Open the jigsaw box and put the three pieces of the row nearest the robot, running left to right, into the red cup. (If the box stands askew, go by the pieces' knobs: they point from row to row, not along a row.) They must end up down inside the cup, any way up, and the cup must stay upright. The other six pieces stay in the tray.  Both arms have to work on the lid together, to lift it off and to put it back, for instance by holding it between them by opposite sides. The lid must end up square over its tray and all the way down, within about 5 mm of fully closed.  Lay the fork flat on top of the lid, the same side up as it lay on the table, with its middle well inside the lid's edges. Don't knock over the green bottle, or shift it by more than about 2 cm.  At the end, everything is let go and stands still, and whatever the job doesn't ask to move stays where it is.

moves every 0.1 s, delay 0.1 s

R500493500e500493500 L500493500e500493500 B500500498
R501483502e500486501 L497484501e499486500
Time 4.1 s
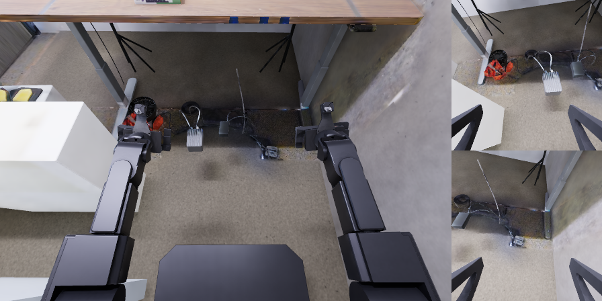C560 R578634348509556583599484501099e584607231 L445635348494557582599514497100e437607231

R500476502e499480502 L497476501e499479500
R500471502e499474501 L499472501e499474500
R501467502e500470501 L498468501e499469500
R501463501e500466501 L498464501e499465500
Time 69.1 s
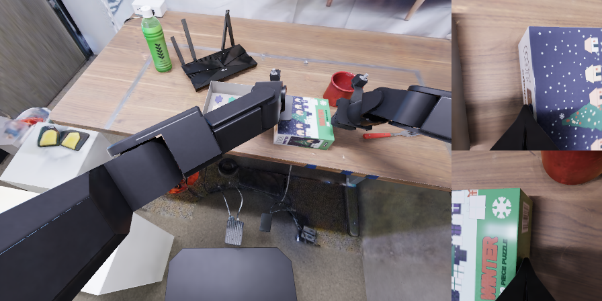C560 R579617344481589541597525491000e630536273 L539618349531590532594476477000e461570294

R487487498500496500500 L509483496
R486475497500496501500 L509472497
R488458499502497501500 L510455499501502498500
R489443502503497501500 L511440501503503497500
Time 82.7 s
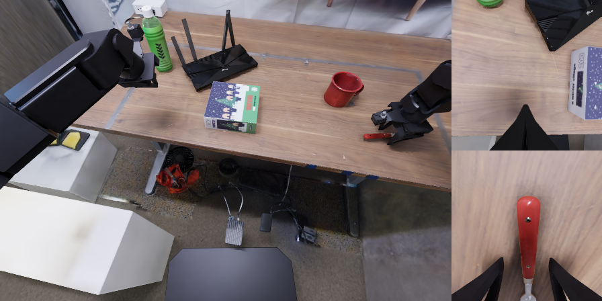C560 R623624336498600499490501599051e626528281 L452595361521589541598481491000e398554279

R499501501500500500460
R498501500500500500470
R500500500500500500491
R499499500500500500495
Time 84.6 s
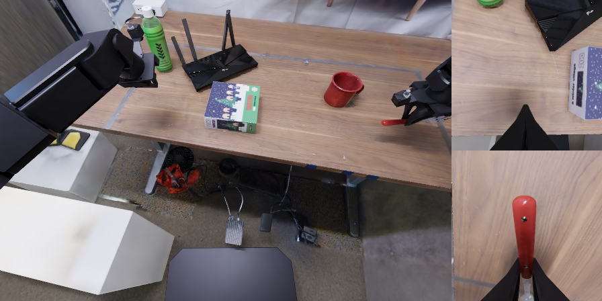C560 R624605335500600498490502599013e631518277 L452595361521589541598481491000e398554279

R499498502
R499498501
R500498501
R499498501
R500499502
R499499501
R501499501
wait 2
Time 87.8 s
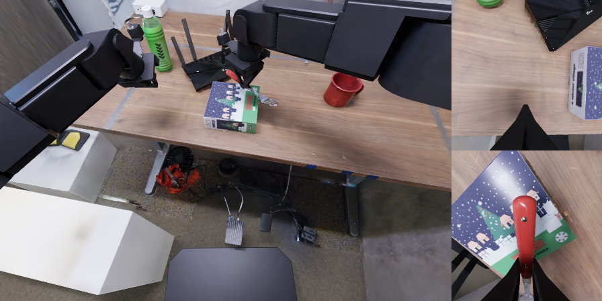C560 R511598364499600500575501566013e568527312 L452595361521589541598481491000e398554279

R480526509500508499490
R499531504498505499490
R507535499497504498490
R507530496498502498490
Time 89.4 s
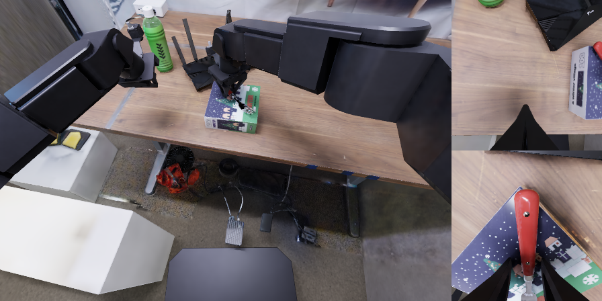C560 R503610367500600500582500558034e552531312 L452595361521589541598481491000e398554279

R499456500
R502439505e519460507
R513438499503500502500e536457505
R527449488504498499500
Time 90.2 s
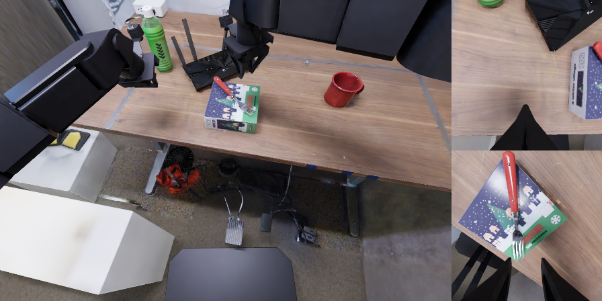C560 R514587360501600500582500557034e572518313 L452595361521589541598481491000e398554279

R501490502
R499492502
R499493501
R499493501
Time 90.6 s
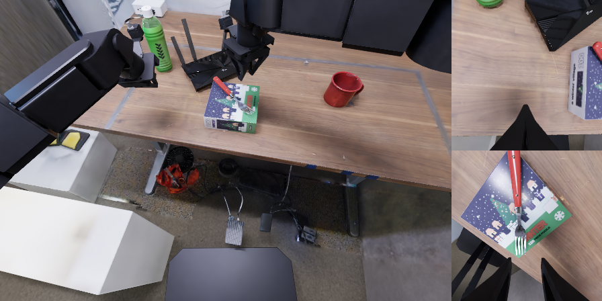C560 R514587359501600499582500558034e572515313 L452595361521589541598481491000e398554279

R499494501
R499496500
hold
hold
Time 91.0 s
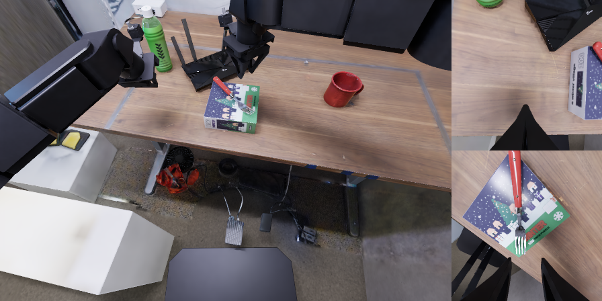C560 R514585359500600500581500558034e572515313 L452595361521589541598481491000e398554279

hold
hold
hold
hold
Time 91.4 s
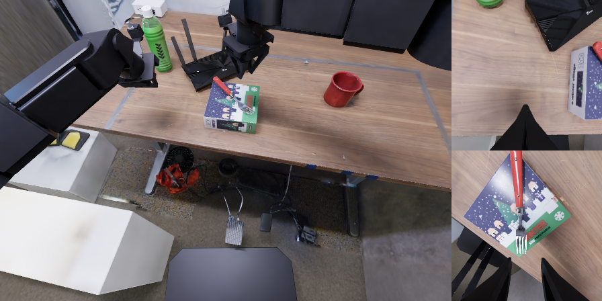C560 R513585359500600500581500558034e572515313 L452595361521589541598481491000e398554279

hold
hold
hold
hold
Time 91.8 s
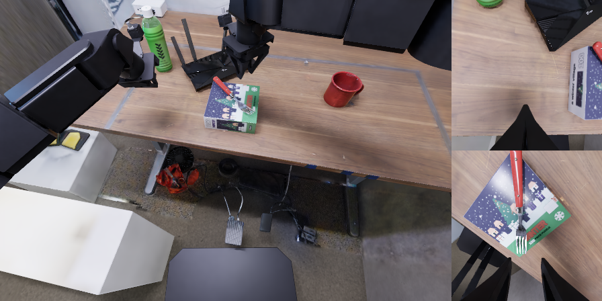C560 R513585359500600500581500558034e572515313 L452595361521589541598481491000e398554279

hold
hold
hold
hold
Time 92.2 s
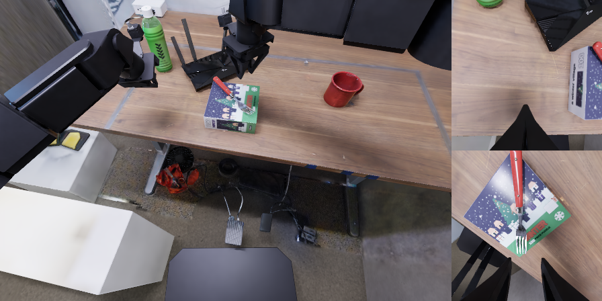C560 R513585359500600500581500558034e572515313 L452595361521589541598481491000e398554279

done
